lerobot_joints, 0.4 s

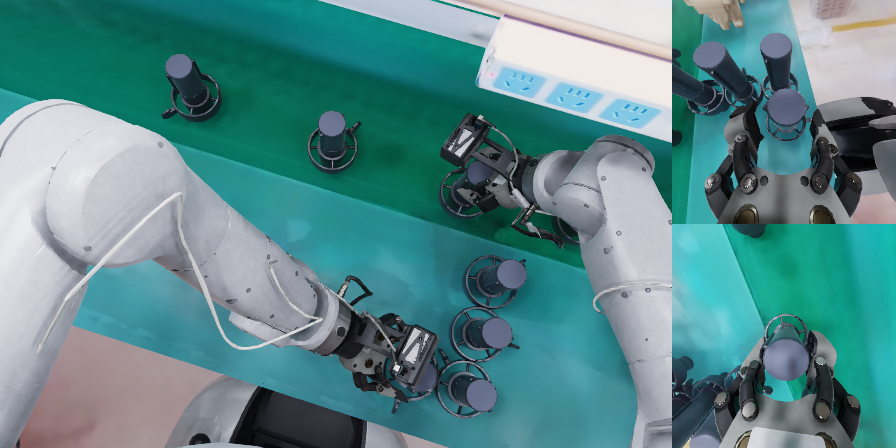R joints -24 -58 24 -64 -35 -41 51, 533 -132 127, 16 46 -87, 94 -33 0, 52. L joints 163 96 -115 -102 0 5 35, 225 -120 142, -13 -84 -53, -99 15 0, 68. Camera 231 -3 942, 20 6 -98, 30 -95 0
{"right_j1.pos": -24.3, "right_j2.pos": -57.8, "right_j3.pos": 23.6, "right_j4.pos": -64.2, "right_j5.pos": -34.6, "right_j6.pos": -41.1, "right_j7.pos": 51.3, "right_grip.pos": 43, "left_j1.pos": 163.4, "left_j2.pos": 96.3, "left_j3.pos": -115.2, "left_j4.pos": -101.8, "left_j5.pos": 0.0, "left_j6.pos": 5.0, "left_j7.pos": 35.5, "left_grip.pos": 56}

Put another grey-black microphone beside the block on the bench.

{"right_j1.pos": -27.4, "right_j2.pos": -49.9, "right_j3.pos": 24.3, "right_j4.pos": -82.6, "right_j5.pos": -30.0, "right_j6.pos": -33.9, "right_j7.pos": 56.9, "right_grip.pos": 21, "left_j1.pos": 158.1, "left_j2.pos": 88.2, "left_j3.pos": -110.6, "left_j4.pos": -109.7, "left_j5.pos": 1.1, "left_j6.pos": 6.9, "left_j7.pos": 39.1, "left_grip.pos": 67}
